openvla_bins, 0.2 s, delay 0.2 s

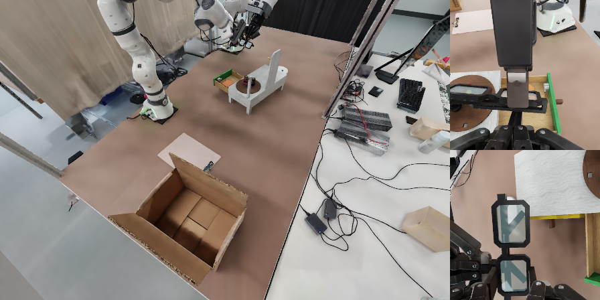R 108 -699 1149, 55 4 83, -52 79 31, 40. L 137 -711 1171, -52 79 33, -65 -62 44, 1. Camera 864, -2 -58 -81

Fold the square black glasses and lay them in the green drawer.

128 128 128 128 128 128 0 133 122 127 128 128 128 1
